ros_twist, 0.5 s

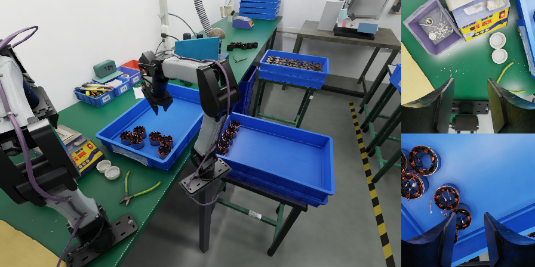R 300 -185 323, 52 -4 -86, -3 -100 3, 38. L 262 200 443, 50 0 -87, 3 -100 2, 44. Camera -377 124 815, 59 -47 -65, -62 -79 0

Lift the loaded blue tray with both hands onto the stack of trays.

right_twist: {linear: {x: 0.071, y: -0.099, z: 0.000}, angular: {x: 0.01, y: -0.14, z: 0.16}}
right_gripper: {position: 0.039}
left_twist: {linear: {x: -0.017, y: -0.114, z: -0.048}, angular: {x: 0.04, y: -0.19, z: 0.18}}
left_gripper: {position: 0.044}
